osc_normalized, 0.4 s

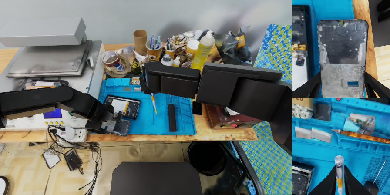R 555 19 44, 8 1 -100, 15 -99 0, 13. L 408 206 26, -4 -25 -97, -98 20 -1, 70. Base. Camera 221 24 561, 51 4 -86, 1 -100 -4

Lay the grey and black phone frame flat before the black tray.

[0.014, -0.015, -0.107, -0.018, 0.002, -0.003, 1.00, 0.011, -0.005, -0.029, 0.000, 0.000, 0.000, 0.42, 0.000, 0.000, 0.000]
